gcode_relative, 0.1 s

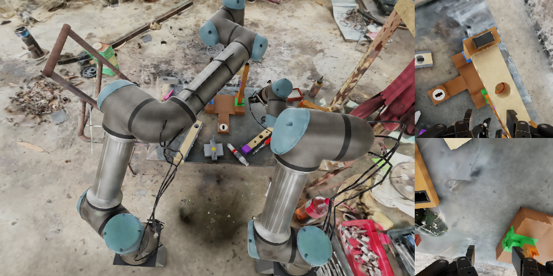R 701 -183 102, 53 14 -84, -29 96 -2, 52. L 708 -37 311, 12 -11 -99, 89 -43 16, 49. Camera -135 47 1015, 54 1 -84, 6 -100 2

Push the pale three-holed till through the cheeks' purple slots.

T1 G91 G1 X6.9 Y-25.9 Z-0.8 A-3.0 B4.1 C3.4 S51.8
T2 G91 G1 X-20.0 Y-5.6 Z-15.0 A1.5 B-2.8 C-7.1 S49.0
